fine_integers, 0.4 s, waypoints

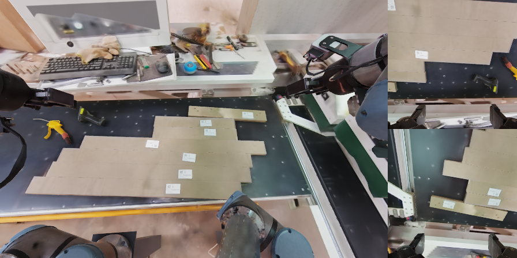R 390 -350 422, 48 1 -88, -7 100 -2, 87. L 377 328 420, 47 -2 -88, 4 100 0, 88. Camera 74 -8 762, 52 -5 -85, -6 -100 2
39037,-35021,42184,-1017,26414,-90,8702,37693,32771,41987,530,26551,-190,8760

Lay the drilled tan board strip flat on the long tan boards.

50711,-37670,30876,-8756,27124,-427,8702,37693,32771,41987,530,26551,-190,8760
